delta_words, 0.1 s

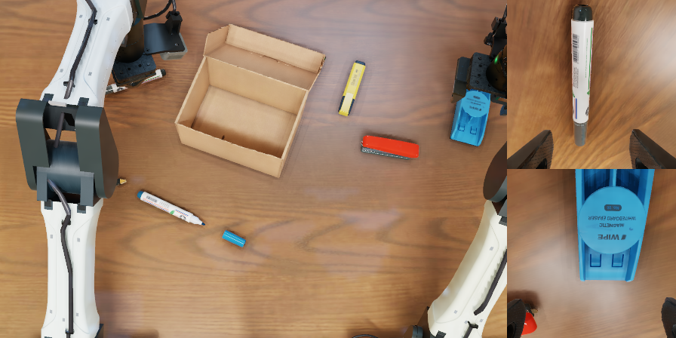R 413 826 405, -2 100 -5, 96 1 -26, 84. L -198 841 465, -15 99 3, 41 9 -91, 48. Camera 914, 3 95 32, 100 -3 0

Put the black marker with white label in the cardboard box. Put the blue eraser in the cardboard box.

R right 5 up 8 away 9 tipaway 2 tipright 1 open 1 L left 5 up 4 away 6 cw 3 tipleft 2 close 1
